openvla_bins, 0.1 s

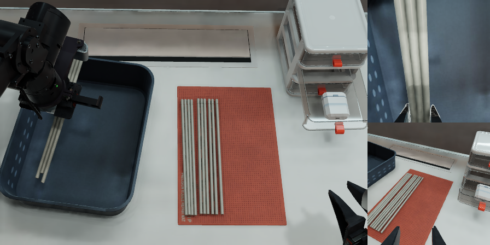R 229 102 691, -43 -59 68, 90 -36 26, 27. L -214 -24 841, 1 29 96, 97 22 -8, 17. Camera 861, 5 -49 -87

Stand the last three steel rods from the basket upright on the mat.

128 128 128 128 128 128 81 135 124 120 136 133 130 0
